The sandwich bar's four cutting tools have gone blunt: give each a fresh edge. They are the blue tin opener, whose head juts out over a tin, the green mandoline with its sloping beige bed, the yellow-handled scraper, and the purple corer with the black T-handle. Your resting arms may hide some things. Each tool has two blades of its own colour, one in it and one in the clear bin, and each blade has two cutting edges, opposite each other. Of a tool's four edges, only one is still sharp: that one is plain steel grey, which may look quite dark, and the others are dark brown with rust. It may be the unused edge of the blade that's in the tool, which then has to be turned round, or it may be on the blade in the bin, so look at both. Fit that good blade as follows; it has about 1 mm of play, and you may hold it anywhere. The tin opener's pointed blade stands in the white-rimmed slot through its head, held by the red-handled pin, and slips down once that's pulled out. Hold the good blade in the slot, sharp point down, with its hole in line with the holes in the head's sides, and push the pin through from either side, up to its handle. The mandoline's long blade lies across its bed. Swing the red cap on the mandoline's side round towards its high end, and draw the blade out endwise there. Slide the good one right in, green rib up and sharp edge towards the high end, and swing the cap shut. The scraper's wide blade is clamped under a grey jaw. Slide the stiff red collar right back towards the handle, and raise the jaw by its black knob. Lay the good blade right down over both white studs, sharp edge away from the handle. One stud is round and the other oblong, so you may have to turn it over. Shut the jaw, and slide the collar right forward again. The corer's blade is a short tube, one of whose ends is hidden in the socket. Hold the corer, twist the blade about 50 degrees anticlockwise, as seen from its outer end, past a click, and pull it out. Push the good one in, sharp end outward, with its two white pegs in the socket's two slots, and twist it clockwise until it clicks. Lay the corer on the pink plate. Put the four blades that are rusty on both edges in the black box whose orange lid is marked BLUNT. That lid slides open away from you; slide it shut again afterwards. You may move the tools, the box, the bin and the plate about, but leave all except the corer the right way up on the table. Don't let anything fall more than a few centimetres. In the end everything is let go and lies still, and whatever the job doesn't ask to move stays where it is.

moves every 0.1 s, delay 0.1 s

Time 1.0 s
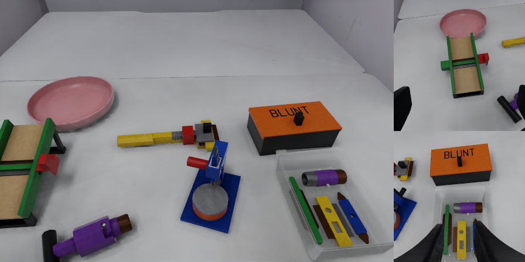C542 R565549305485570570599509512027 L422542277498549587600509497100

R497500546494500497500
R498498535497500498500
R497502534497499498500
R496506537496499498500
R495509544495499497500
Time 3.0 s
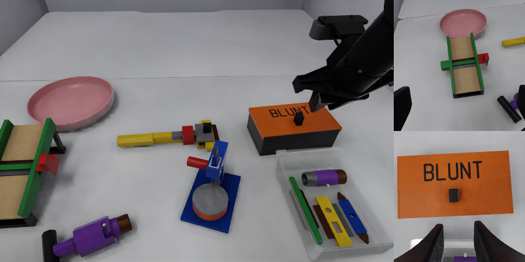C542 R559575349493591542599501514027 L422542277498549587600509497100

R496505514
R497505513501499499500
R497504512
R497504512501500500500
R497504512
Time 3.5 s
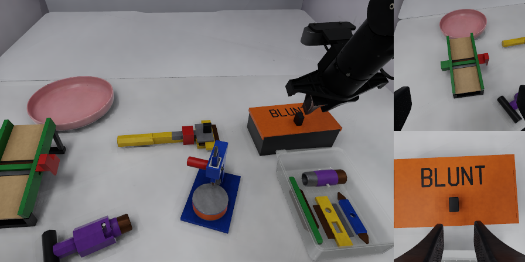C542 R558579352494591540599501514027 L422542277498549587600509497100

R497504512501500500500
R498502510
R498499508
R498498507
R498497506
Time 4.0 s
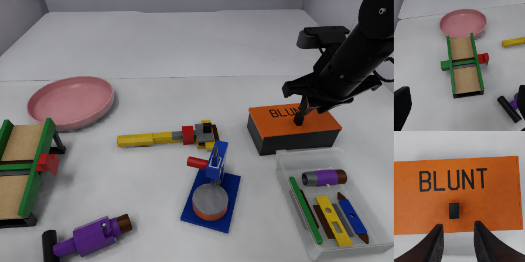C542 R557581354494592539599501514027 L422542277498549587600509497100

R498497506
R499497506
R499498505
R499498503
hold
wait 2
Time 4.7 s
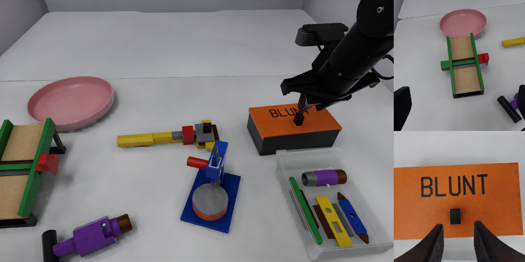C542 R557580355494591541599500514027 L422542277498549587600509497100

hold
R499506502
R498512504500499499500
R497518506
R497522507
R497522507
R498521506
